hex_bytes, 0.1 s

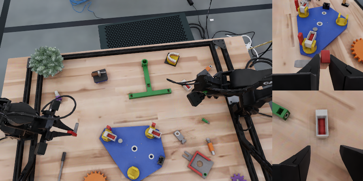R 253 819 376, -29 87 41, 80 -1 59, 40. L -248 719 166, 79 60 -11, -13 -1 -99, 10. Camera 884, -1 91 41, 100 2 0

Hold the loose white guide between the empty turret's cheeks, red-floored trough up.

800800800800800800801800800800800800800FFF
